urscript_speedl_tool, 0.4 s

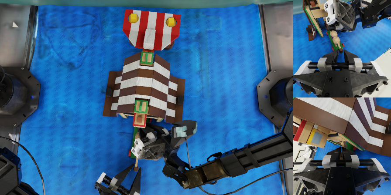R -15 622 42, -59 46 66, 74 63 22, 0. L -33 640 -91, 45 49 75, 85 1 -52, 14. Camera 678, 0 98 20, 100 0 0

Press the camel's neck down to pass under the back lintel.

speedl(in_tool([0.020, -0.022, -0.026, 0.01, 0.01, 0.02]), a=5) # right
rq_move(255) # right
speedl(in_tool([0.001, 0.000, 0.000, 0.01, -0.01, -0.01]), a=5) # left
rq_move(210) # left
